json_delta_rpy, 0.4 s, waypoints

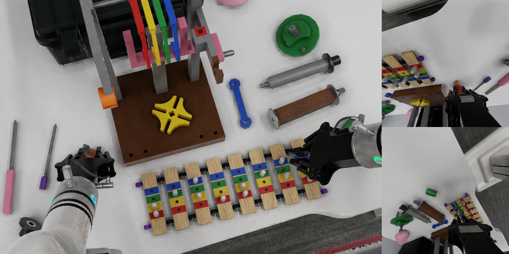R 280 -154 59, 27 41 -87, -84 54 0, 13. L 384 162 17, 63 -12 -76, 19 98 0, 23. Camera 110 69 822, 32 -9 -94, -27 -96 0

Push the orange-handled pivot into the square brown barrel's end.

{"right": {"position": {"x": 0.2, "y": 0.1, "z": 0.2}, "rotation": {"roll": 0.0, "pitch": -0.1, "yaw": 0.0}, "grip": 0.19}, "left": {"position": {"x": 1.5, "y": -1.3, "z": -0.6}, "rotation": {"roll": -0.1, "pitch": -0.1, "yaw": 0.0}, "grip": 0.06}}
